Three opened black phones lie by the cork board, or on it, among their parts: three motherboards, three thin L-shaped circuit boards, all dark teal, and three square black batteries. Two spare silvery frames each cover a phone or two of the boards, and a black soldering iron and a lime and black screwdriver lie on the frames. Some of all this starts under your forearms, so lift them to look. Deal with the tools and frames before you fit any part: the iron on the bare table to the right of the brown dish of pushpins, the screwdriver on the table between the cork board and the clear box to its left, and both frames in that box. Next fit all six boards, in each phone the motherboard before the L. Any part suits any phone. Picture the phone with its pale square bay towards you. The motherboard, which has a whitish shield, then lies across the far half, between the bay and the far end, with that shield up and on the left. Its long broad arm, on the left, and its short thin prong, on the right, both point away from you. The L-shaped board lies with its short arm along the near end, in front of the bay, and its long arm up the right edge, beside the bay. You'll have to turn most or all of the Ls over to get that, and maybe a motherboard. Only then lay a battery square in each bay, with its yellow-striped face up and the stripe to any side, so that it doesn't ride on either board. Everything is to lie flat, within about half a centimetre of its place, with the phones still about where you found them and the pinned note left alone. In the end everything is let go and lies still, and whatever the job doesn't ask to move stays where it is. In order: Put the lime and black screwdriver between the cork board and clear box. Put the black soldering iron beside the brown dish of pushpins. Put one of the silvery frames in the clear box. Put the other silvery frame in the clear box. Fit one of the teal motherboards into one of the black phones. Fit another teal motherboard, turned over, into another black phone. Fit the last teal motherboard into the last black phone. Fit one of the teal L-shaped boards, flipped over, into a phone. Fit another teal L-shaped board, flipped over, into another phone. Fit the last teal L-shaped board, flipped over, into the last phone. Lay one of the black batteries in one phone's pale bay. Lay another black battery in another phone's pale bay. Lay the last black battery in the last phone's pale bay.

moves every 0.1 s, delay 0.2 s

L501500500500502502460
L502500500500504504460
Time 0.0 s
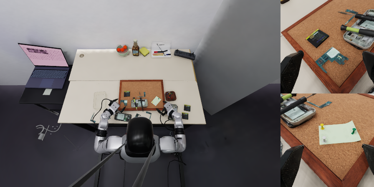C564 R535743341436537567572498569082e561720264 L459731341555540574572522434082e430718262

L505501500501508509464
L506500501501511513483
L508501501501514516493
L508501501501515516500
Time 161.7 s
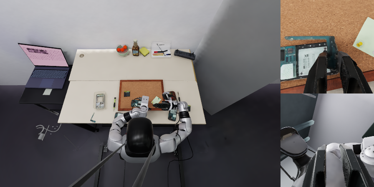C564 R517684317411457486455581536018e567702287 L507739346512571570599498484014e460713298

L507505502496496501500
L507504503496496501500
L506504503496496501500
L507502501497497500500
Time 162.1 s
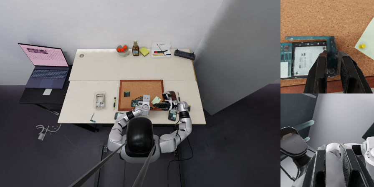C564 R517684318411457486455581536018e567702287 L507742347506575566600500491014e464712299

L505500500
L505498499
L506497499
L506497499
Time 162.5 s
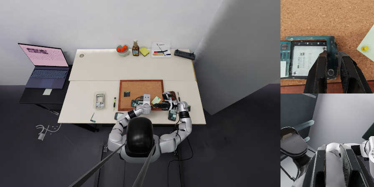C564 R517684318411457486455581536018e567702287 L507743347503577564600501495014e466711300

L506497499
L505498500
L503499500
hold
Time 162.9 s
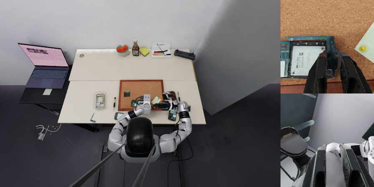C564 R517684318411457486455581536018e567702287 L508742347503577564600500495014e466711300

hold
hold
L501503499501501500500
L500505498
L499508498500502500500
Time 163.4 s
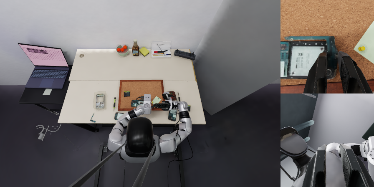C564 R517684318411457486455581536018e567702287 L509743347504577564600500494014e466711300

L498508499
L498509500
L496509500
L496509501
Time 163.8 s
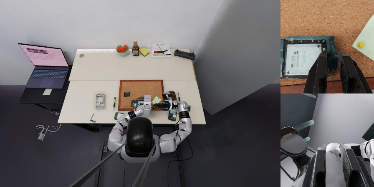C564 R517684318411457486455581536018e567702287 L509745346506577564600499491014e466712299

L496507501
L496505501
L497504500
L497503501
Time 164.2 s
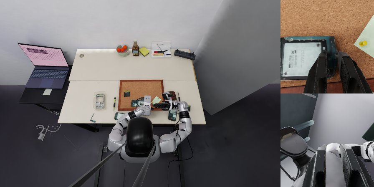C564 R517684318411457486455581536018e567702287 L509746346506577564600499492014e466712299

L497502501
L497502500
L497501500
L498501500
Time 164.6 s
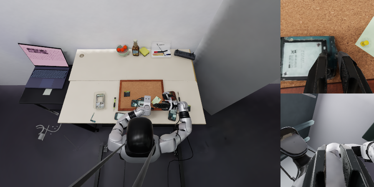C564 R517684318411457486455581536018e567702287 L509747346505577564600500492014e466712299

hold
hold
hold
hold
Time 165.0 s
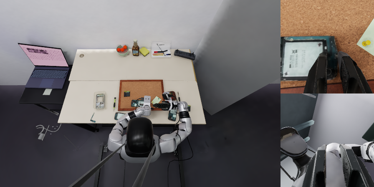C564 R517684318411457486455581536018e567702287 L508747346505577564600500492014e466713298

L499500501501500500490
L498500502
hold
hold
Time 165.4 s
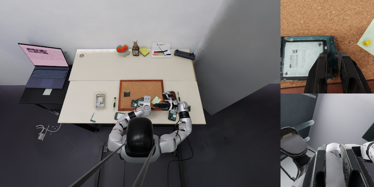C564 R517684318411457486455581536018e567702287 L508747346505576565600500492014e465713298

L500500500500500500515
L500500500500500500515
L500500500500500500511
hold
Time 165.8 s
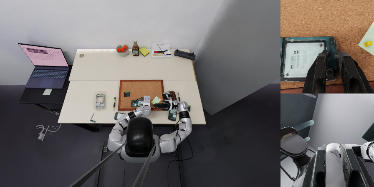C564 R517684318411457486455581536018e567702287 L508747347505576565600500492026e465713298

hold
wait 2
L500495500
L500490500
L501482500
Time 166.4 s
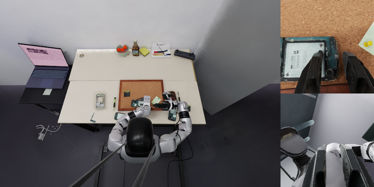C564 R517684318411457486455581536018e567702287 L508747347505576565600500492027e465712299

L501476500
L501482500
L501491499
L501498499
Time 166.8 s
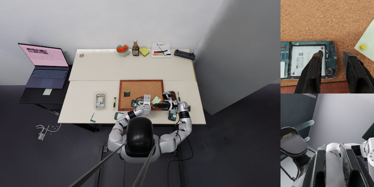C564 R517684318411457486455581536019e567702287 L508741347505576565600500492027e465711300

L501498500
hold
hold
hold
hold
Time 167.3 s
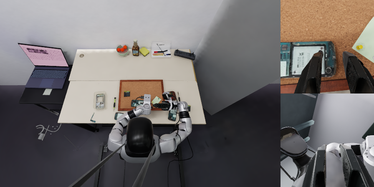C564 R517684318411457486455581536019e567702287 L508740347505576565600500492027e465711300

hold
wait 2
L493500498
L486500496
L474499492500502499500
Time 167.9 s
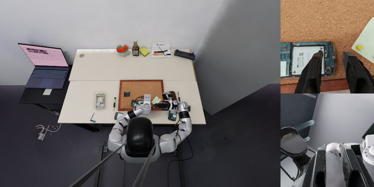C564 R517684318411457486455581536019e567702287 L508740347505576565600500492027e463711300

L468498488499503499500
L470497488499503499500
L472496487500504499500
L468497488500504499500
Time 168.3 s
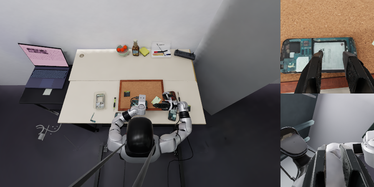C564 R517684318411457486455581536019e567702287 L495740344506576564600501491027e453713297

L464498487500503499500e467504481
L466497487500504498500e468501479
L465496487500504498500
L462495489500503499500
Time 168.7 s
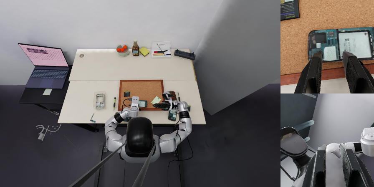C564 R517684318411457486455581536019e567702287 L482739340507577564599501487027e441712291

L464496487500503498500
L464497488500503498500
L463497488500503498500
L463496489500503499500
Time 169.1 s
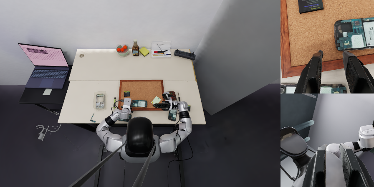C564 R517684318411457486455581536019e567702287 L469739337509577563599501485027e430709284

L461497489501503499500
L461497491501503499500
L458497493
L458497494502502500500
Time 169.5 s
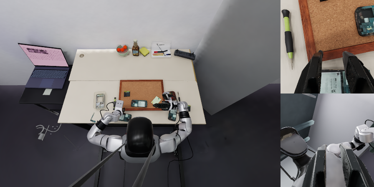C564 R517684318411457486455581536019e567702287 L456739332514578561598498481027e421703273

L456499494
L454500495503501502500
L453499496503501502500
L452499496503502502500
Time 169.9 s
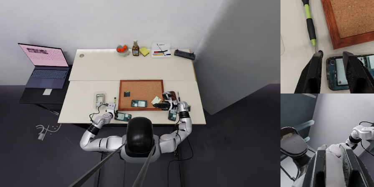C564 R517684318411457486455581536019e567702287 L443740328517578560597496478027e417696263

L452499496503502502500
L451500495503501503500
L451501494502501503500
L451502492502501503500
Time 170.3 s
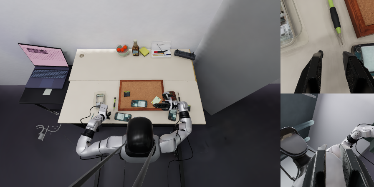C564 R517684318411457486455581536019e567702287 L429742326519577561597495475027e416692256

L451503491501502503500
L452503490500502503500
L464503491499501503500
L469504490499500503500
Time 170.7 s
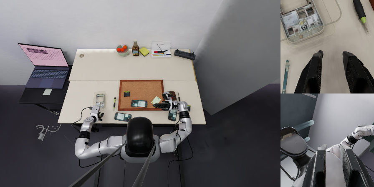C564 R517684318411457486455581536019e567702287 L415742324521575562596496472027e416690254

L472503491
L470503491499500503500
L473504490
L477504490498500502500
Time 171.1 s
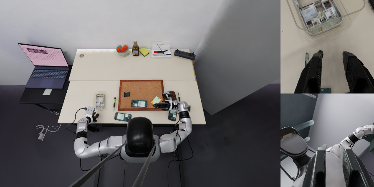C564 R517684318411457486455581536019e567702287 L406743323522575563595497470027e416691256

L481504491
L483504491
L485504491498500502500
L485503491
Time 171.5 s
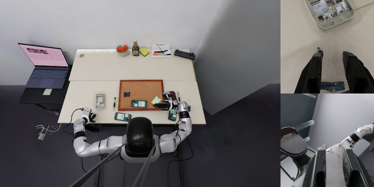C564 R517684318411457486455581536019e567702287 L402744322522575563595497469027e416691257

L485503492
L485503492
L488504492
L491503492497499501500
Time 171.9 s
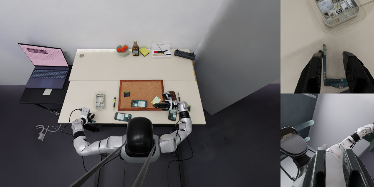C564 R517684318411457486455581536019e567702287 L399744322523574563595498468027e416692258

L494502493
L494502493
L493501493
L493501493498499502500
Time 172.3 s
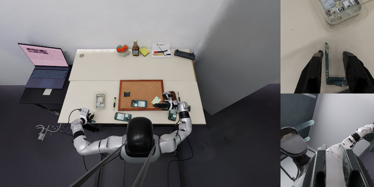C564 R517684318411457486455581536019e567702287 L399744321523575562595497468027e416692259

L494501495
L496499498
L498499499
hold
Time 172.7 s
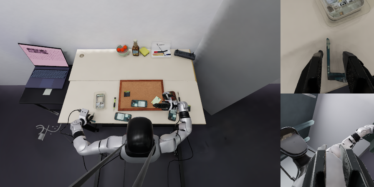C564 R517684318411457486455581536019e567702287 L397745320522576561595498469027e416692259

hold
hold
hold
L500504501
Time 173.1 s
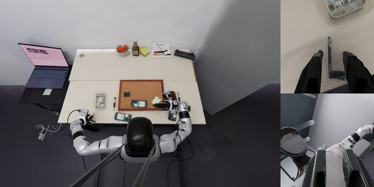C564 R517684318411457486455581536019e567702287 L397745320521576561595498469027e416692259

L499508502
L500515504
L500522502
L501522500
L501520498
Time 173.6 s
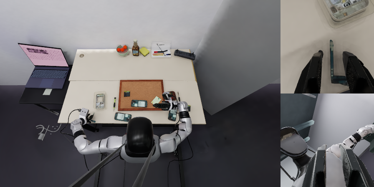C564 R517684318411457486455581536019e567702287 L397747322521575562595499469027e416695261

L501514497
L502510498
L502506499
L503504500
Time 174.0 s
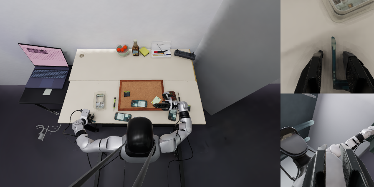C564 R517684318411457486455581536019e567702287 L396752322521576562595499469027e417698263

L503504499499500499494
L503504499499500499494
L503504499499500499488
L503504498499500499488
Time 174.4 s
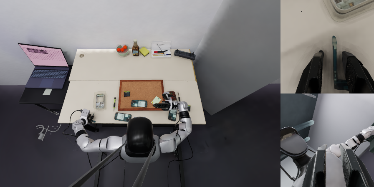C564 R517684318411457486455581536019e567702287 L396752322520576562595500469022e417698263

L503504498499500499490
L502504498499499499492
L502504498499499499494
L501504498499499500495
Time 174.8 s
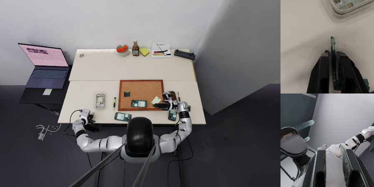C564 R517684318411457486455581536019e567702287 L397752322521576562595499468006e417698263

L501504498499499500495
L500504498
L501504497499499499504
L501500497
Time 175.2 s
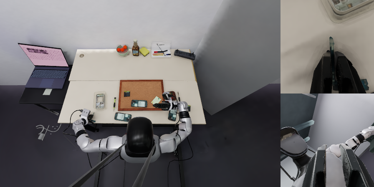C564 R517684318411457486455581536019e567702287 L397752322521576562595500468005e417698263

L501496497
L501485498
L500474499
L501464504
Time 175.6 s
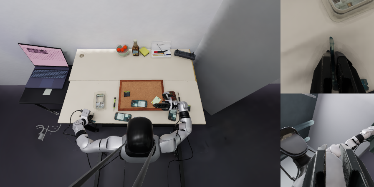C564 R517684318411457486455581536019e567702287 L397752320521577560595498470005e417696262

L501458509504501500500
L502462510504501500500
L502465509504501500500
L502476508504500499500
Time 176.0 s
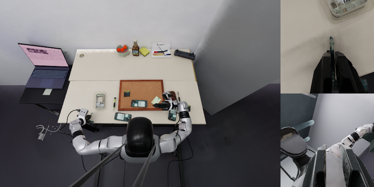C564 R517684318411457486455581536019e567702287 L396741319520578559595498470005e415689259

L502484508504501499500
L502491507503501500500
L501493506
L500493505
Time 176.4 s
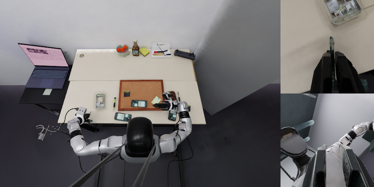C564 R517684318411457486455581536019e567702287 L396737320520577560595498470005e415686258

L500493505
L500494505
L500496503
L500498502
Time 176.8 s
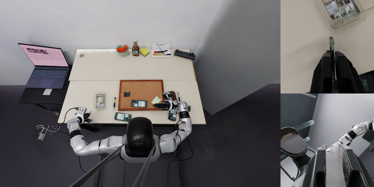C564 R517684318411457486455581536019e567702287 L396736321520577560595498470005e415686259

hold
hold
hold
L504499500503501501506
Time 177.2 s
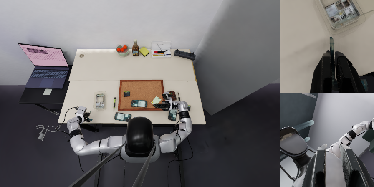C564 R517684318411457486455581536019e567702287 L396736321521577561595499470005e415685258

L509498500505503501500
L520494502511507503500
L528491505515510505500
L535487506519512506500
L537484508521514508500
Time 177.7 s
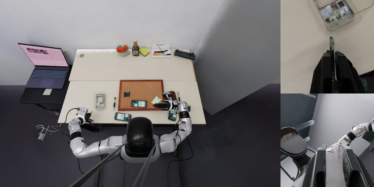C564 R517684318411457486455581536019e567702287 L403735320523570567593505463005e416686252

L538485506521514509500
L538486505521514509500
L538488503520514509500
L538489502519514509500
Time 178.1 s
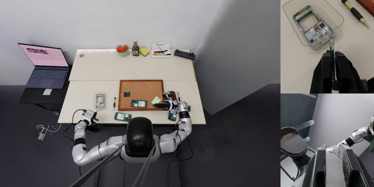C564 R517684318411457486455581536019e567702287 L414731322528557578586521454005e418689245

L540492500518514508500
L540492499518514508500
L540493498518514508500
L541492499519514508500e511522493
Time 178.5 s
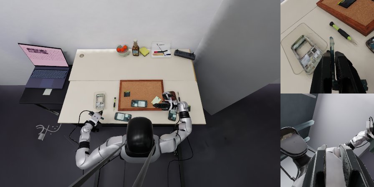C564 R517684318411457486455581536019e567702287 L426727323536540584576540448005e420694241

L542493498519514508500e512523496
L542493498518514508500
L543493497518515508500
L542493497518515508500
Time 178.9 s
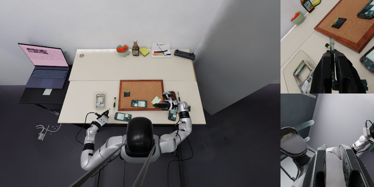C564 R517684318411457486455581536019e567702287 L439724323546524585563559449005e424701240

L543494497518515507500
L542495497517514507500
L542497496517514507500
L542499496517514507500
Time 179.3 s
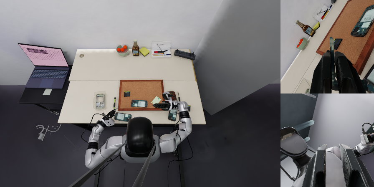C564 R517684318411457486455581536019e567702287 L452720323559509580549575456005e426707242

L542500496517514507500
L542501496517514507500
L542501495517514507500
L542502495517515507500
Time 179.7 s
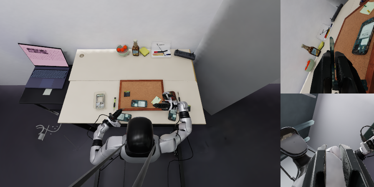C564 R517684318411457486455581536019e567702287 L467718323571497570534589470005e430715248

L543502495517515507500
L543501495517515507500
R501504502500501498515 L544501494517515507500
R502507504500502496515 L543501494518515507500
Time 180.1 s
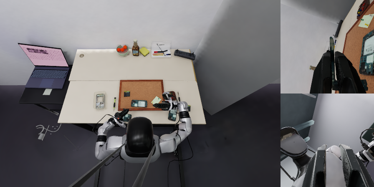C564 R517684318411457486455581536019e568702287 L478717323581490558523596484005e434720254

R503517510500505490509 L543501494518515507500
R504523514500506486500 L543501494517515507500
R506530517501508483500 L544501494517515507500
R507534519501509481500 L544500494518515507500
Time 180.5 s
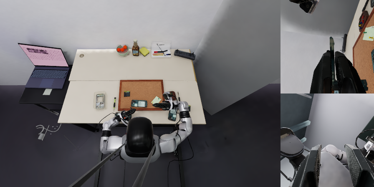C564 R518689321406467491466586539033e568700287 L492717322591486540513599506005e440724264

R508538520500509480500 L544500493518516508500
R508537520500509481500 L542500493517515507500
R506528514500506486500 L531500493511511504500
R504524509500505488500 L528500494510510504500
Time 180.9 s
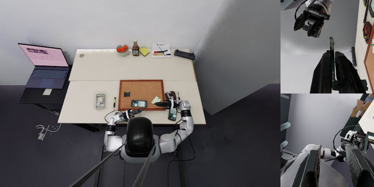C564 R520700326401486499487590541033e568698288 L504716321596488523507597524005e444725272

R502523507500505489500 L527498495510509503500
R502523507500505490500 L529497495511510503500
R501516504500503493500e502497499 L520498494507507501500
R498512500500502496500e503498497 L516498494505506501500
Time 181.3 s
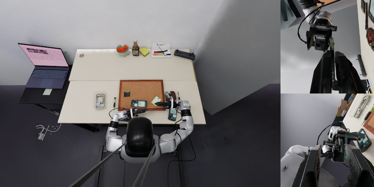C564 R522708329400500505502591541033e569698288 L511717321599491513504594535005e446724278

R495509497499501498500 L514496494504505500500
R493506495500501499500 L514495494504505499500
R494506495 L513495494504505499500
R496503497 L512495494504504499500e498496506
